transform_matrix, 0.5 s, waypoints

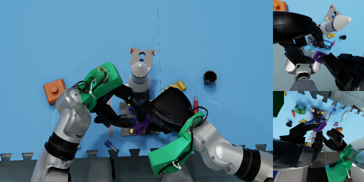R 265 -8 180, 4 40 -92, 63 70 33, 15, tips -2 72 132, -2 94 131, -43 38 56. L 281 21 180, -63 -70 -34, -74 41 53, 50, tips 8 -56 135, 6 -112 137, -37 -38 67. Camera 79 29 1040, 29 -2 -96, -7 -100 0
right matrix: -0.774 0.633 0.036 0.265 0.592 0.701 0.398 -0.008 0.227 0.329 -0.917 0.180; gripper: 0.015; thumb: -0.002 0.072 0.132; index: -0.002 0.094 0.131; middle: -0.043 0.038 0.056
left matrix: 0.231 -0.744 -0.627 0.281 -0.585 0.408 -0.701 0.021 0.777 0.529 -0.341 0.180; gripper: 0.050; thumb: 0.008 -0.056 0.135; index: 0.006 -0.112 0.137; middle: -0.037 -0.038 0.067

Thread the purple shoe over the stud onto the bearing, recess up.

right matrix: -0.774 0.632 0.037 0.265 0.591 0.701 0.399 -0.008 0.226 0.331 -0.916 0.180; gripper: 0.000; index: -0.002 0.095 0.131
left matrix: 0.230 -0.746 -0.625 0.284 -0.580 0.410 -0.704 0.025 0.781 0.525 -0.338 0.183; gripper: 0.056; thumb: 0.008 -0.057 0.135; index: 0.006 -0.112 0.136
